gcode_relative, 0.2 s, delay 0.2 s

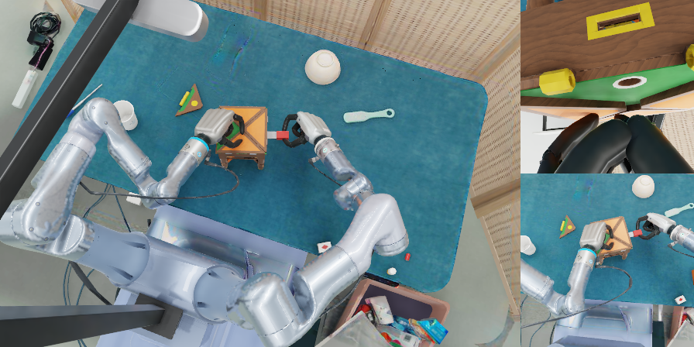R 461 -103 124, -31 82 -48, 94 34 -2, 21, tips -20 91 114, -41 108 144, -39 76 93, -50 75 74, -64 75 60. L 400 0 168, 17 -75 -64, 99 13 10, 14, tips 9 96 116, 33 107 145, 30 72 85, 43 78 70, 57 75 56. Camera 7 -193 1224, 28 10 -95, 34 -94 0

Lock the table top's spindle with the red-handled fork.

T1 G91 G1 X-0.7 Y4.6 Z0.1 A0.0 B0.0 C0.0 S0.0
T2 G91 G1 X-0.1 Y0.6 Z0.0 A0.0 B0.0 C0.0 S15.1
